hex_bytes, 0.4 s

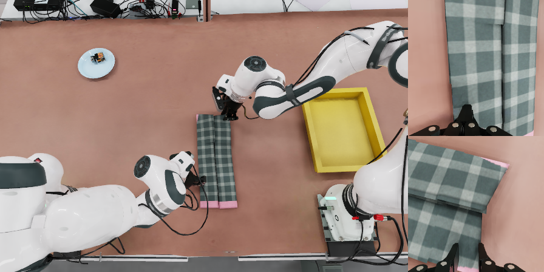R 74 997 480, -23 97 -7, -30 0 95, 26. L -30 1002 176, 48 88 2, 88 -48 2, 0. Camera 1028, -2 93 36, 100 2 0

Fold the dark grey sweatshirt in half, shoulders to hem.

8118087FC8087FB7FFFFF805801807800800800FD0
